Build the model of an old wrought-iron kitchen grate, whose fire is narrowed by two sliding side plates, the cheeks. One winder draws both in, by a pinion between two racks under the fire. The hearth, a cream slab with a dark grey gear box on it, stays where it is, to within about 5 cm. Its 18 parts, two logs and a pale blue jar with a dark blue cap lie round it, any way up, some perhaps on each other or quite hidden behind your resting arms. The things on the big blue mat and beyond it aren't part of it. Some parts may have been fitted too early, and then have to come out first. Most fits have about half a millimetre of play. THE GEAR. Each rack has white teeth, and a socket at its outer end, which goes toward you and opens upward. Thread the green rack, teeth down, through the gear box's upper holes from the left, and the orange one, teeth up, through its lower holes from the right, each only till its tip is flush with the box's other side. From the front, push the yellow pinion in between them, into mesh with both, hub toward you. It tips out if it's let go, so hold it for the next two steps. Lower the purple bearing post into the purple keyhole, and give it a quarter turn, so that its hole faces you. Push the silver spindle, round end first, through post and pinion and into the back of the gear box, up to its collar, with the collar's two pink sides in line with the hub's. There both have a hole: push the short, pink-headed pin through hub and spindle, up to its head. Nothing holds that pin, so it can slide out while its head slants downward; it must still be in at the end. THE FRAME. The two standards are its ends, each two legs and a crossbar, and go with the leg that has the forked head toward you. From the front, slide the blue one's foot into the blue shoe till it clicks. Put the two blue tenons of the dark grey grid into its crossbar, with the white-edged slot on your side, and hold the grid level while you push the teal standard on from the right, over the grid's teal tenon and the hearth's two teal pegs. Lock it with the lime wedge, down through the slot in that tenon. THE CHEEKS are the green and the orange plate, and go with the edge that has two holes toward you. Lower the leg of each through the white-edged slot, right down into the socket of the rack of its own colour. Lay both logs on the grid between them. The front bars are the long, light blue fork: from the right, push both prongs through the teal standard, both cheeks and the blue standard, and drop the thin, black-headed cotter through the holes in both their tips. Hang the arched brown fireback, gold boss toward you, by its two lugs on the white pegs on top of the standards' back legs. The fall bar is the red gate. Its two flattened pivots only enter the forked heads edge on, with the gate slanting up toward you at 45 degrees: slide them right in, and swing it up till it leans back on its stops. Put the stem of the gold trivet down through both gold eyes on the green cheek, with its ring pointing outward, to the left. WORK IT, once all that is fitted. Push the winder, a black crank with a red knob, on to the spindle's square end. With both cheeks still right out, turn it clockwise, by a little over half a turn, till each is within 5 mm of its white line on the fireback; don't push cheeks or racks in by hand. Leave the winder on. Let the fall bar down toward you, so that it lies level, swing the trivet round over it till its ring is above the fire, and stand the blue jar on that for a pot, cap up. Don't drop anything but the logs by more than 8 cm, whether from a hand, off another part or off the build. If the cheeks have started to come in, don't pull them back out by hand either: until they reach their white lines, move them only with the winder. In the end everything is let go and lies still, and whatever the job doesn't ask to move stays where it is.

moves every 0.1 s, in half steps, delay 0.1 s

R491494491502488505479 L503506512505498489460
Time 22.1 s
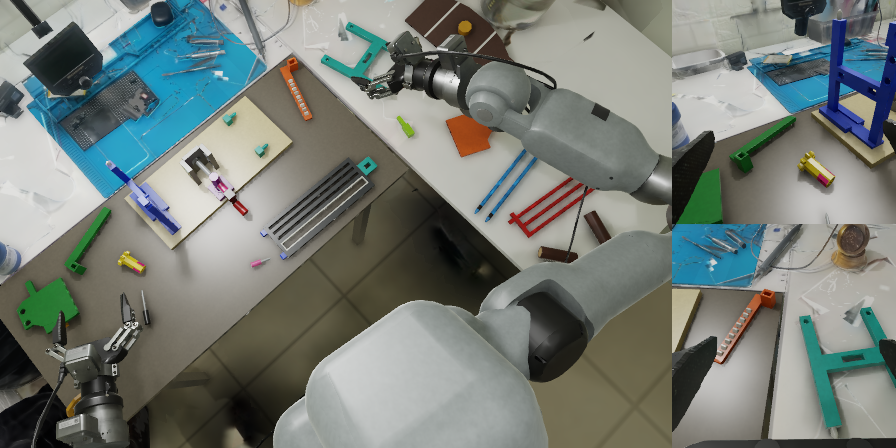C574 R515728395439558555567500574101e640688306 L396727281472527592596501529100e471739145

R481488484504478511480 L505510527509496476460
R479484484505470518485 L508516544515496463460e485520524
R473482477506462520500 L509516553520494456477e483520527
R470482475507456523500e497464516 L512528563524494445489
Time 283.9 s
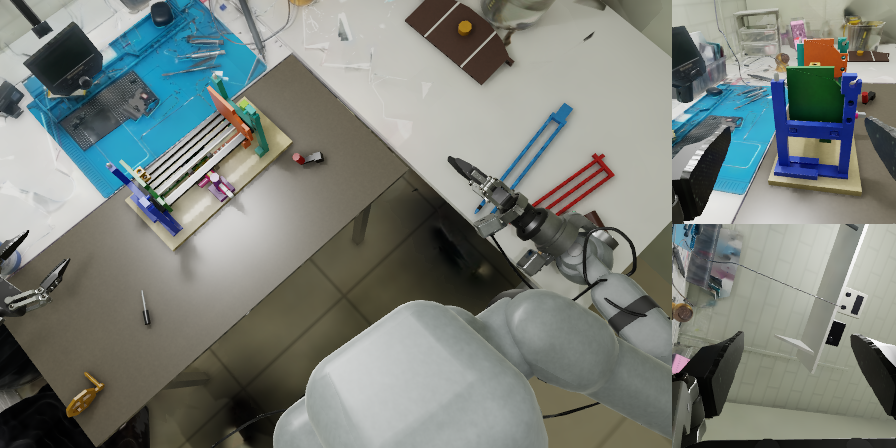C574 R555721341425476562498408461071e640691223 L382715302554518583584500446083e394661180

R623558482443534533500e474414446
R624558480441534532500e479400464
R621560477439534531500
R616556473441534532500
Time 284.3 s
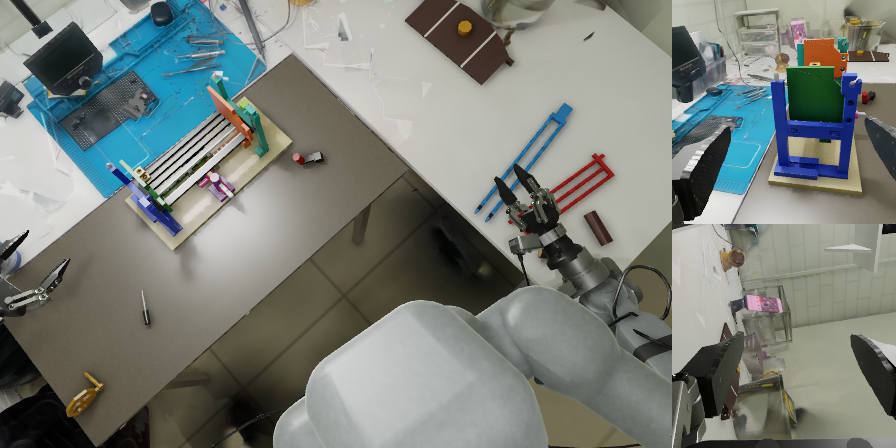C574 R582731339450490586519402500071e635674212 L382715302554518583584500446083e394661180

R613552471441532532500
R609550469439532531500e501356555
R605546469439534531500e500346586
R597544462436532532500
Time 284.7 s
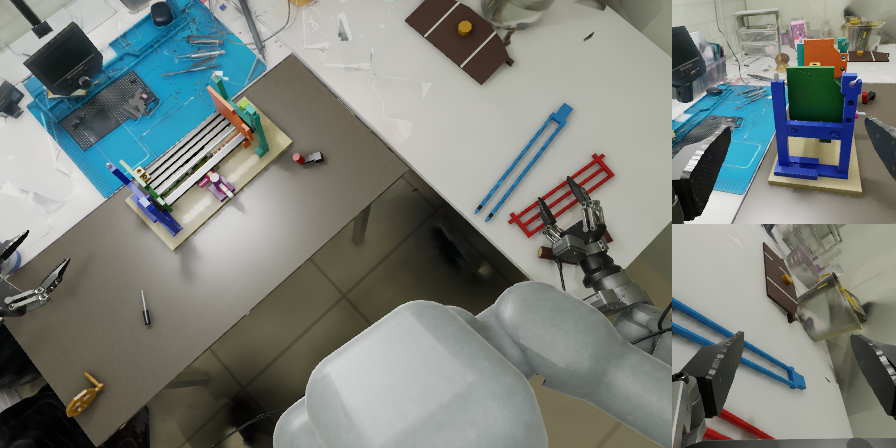C574 R608742334474520594549418531071e633649218 L382715302554518583584500446083e394661180

R593538457436528532500
R583532450436526528500
R576528445437524526500e450388631
R560520442441520523500e443416590
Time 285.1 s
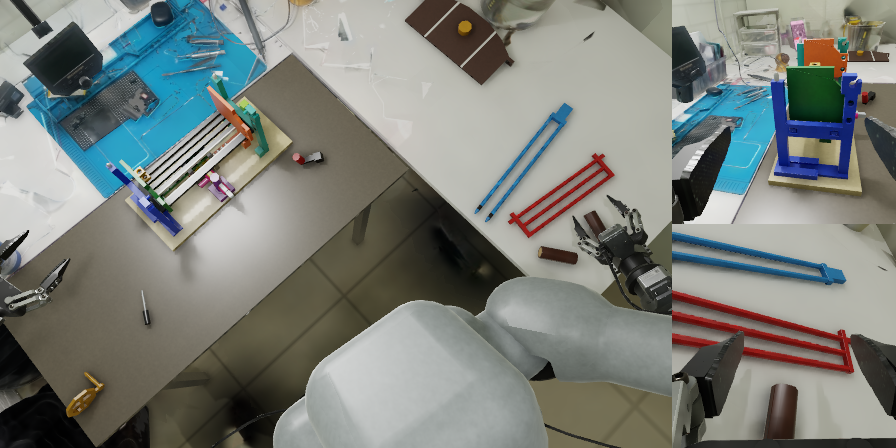C574 R627749325485556582576453546071e628621244 L382715302554518583584500446083e394661180

R554504446448520522500
R545500450455516516500
R536504455460512515500e469474523
R527504466470508512500e486490478
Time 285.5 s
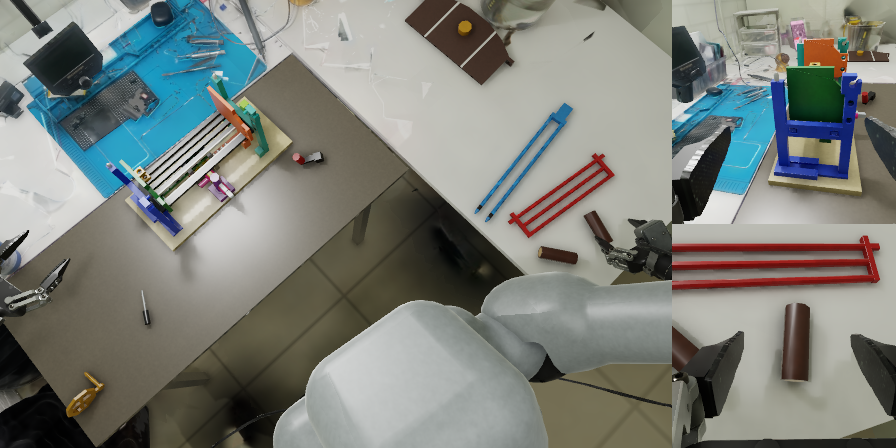C574 R636751314484580558588485545071e619608261 L382715302554518583584500446083e394661180

R525496485481508507500
R519500487484506506500
R517500483484504506500e500502480
R512500488492502503500e504504473
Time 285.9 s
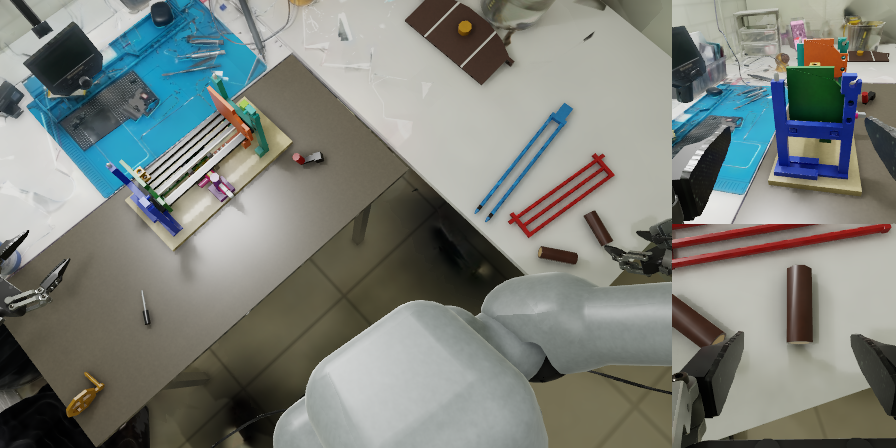C574 R639751310481587546591498541071e617607260 L382715302554518583584500446083e394661180

R507496503
hold
hold
hold
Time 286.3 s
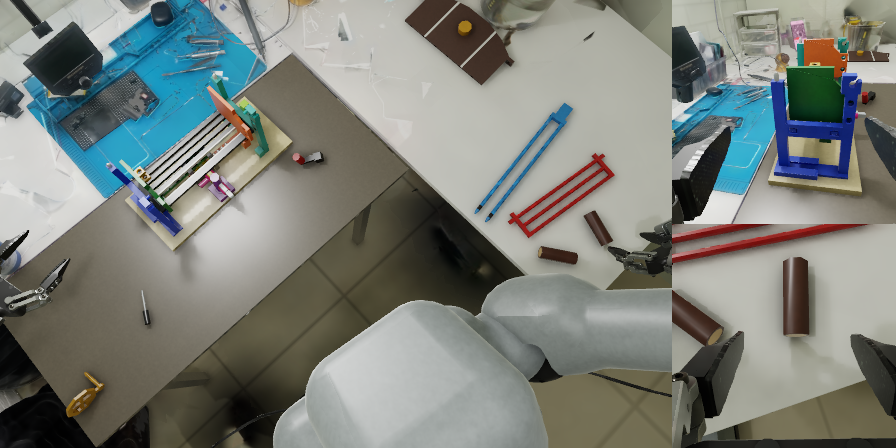C574 R641751310481587545591499541071e617607257 L382715302554518583584500446083e394661180

hold
hold
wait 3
R496518509500500500485
R494534517500500500485
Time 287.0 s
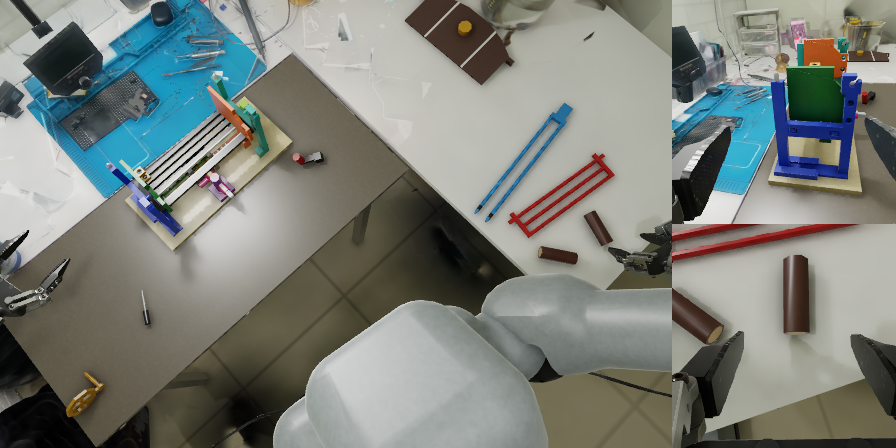C574 R641752309481587545591499541069e618608257 L382715302554518583584500446083e394661180

R491542520500500500490
R493542521
R491538520e529528498
R492532518e526524497
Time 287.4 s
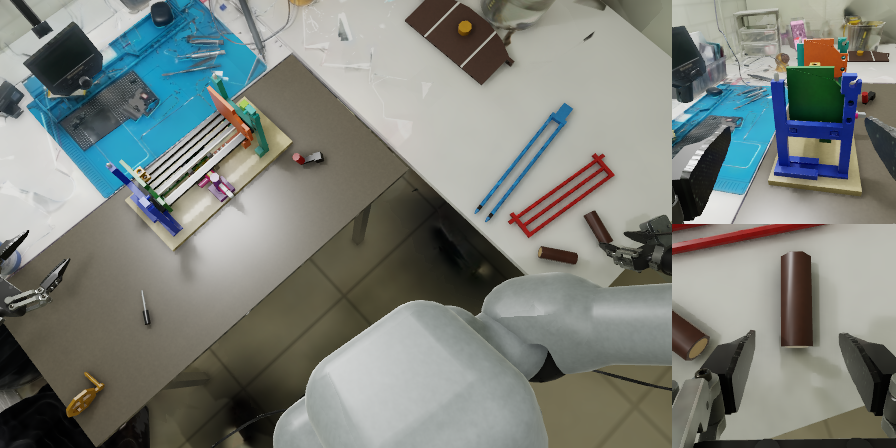C574 R639760313481587545591499541057e623613260 L382715302554518583584500446083e394661180

R493524519
R495520515
R499514513
R500510509
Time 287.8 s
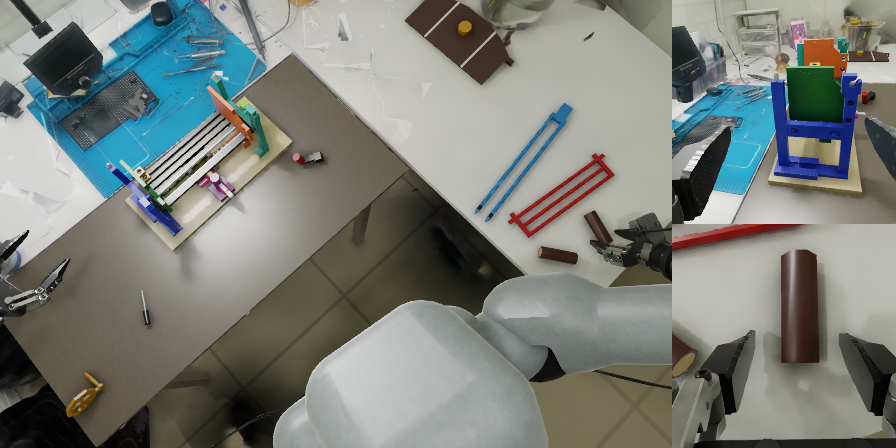C574 R638765316481587545591499541057e627616261 L382715302554518583584500446083e394661180

R501504507
hold
hold
hold
R501500503500500500460
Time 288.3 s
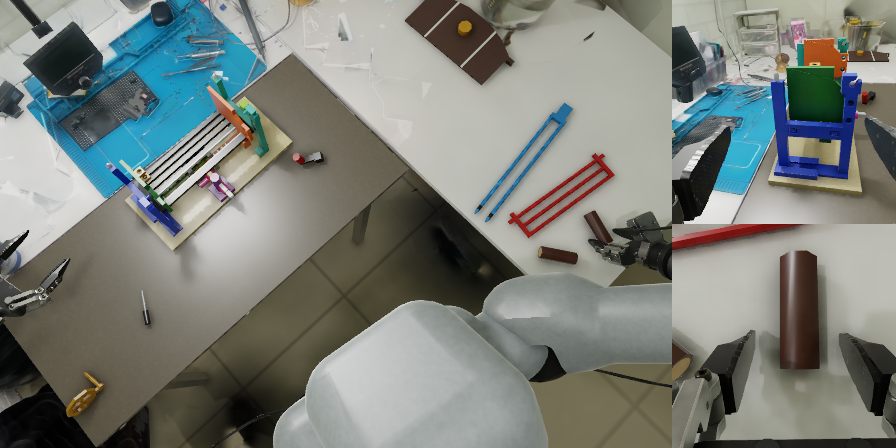C574 R638766316481587545591499541057e628617262 L382715302554518583584500446083e394661180

R502500501500500500460
R500500500500500500460
R499500502500500500473
R499500502500500500478
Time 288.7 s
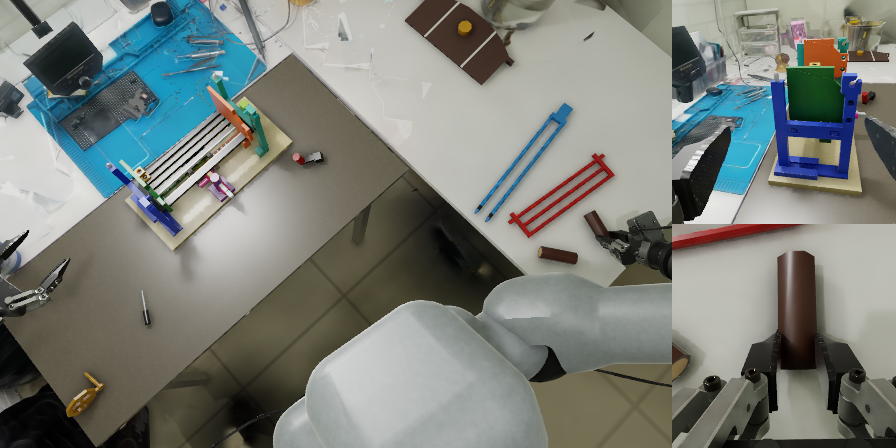C574 R638766317481587545591499541024e628617261 L382715302554518583584500446083e394661180

R498500499500500500478
R498500499500500500478
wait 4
R501478498
R502456496
R474444503499494511490
R439442512499488522490
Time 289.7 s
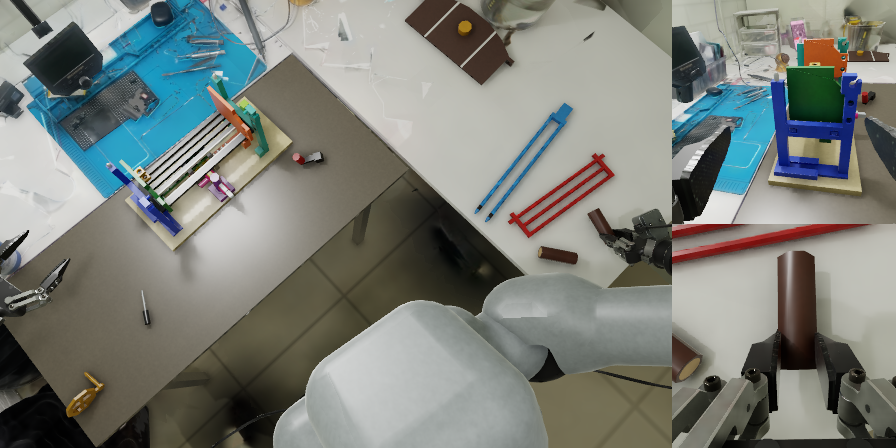C574 R637760316478587545591501541024e625614260 L382715302554518583584500446083e394661180

R416448518500484529490
R402452521502482534490
R396456524502480538490
R398458525500480538490e521520516
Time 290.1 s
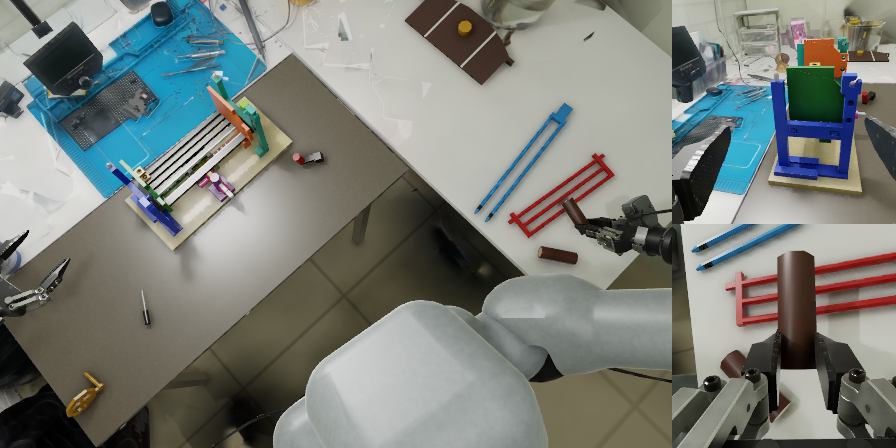C574 R618750319454579540583522552024e624613258 L382715302554518583584500446083e394661180

R398458525500480538490e522520524
R396460520500480538490
R393464521501480531490
R391464520501482527490
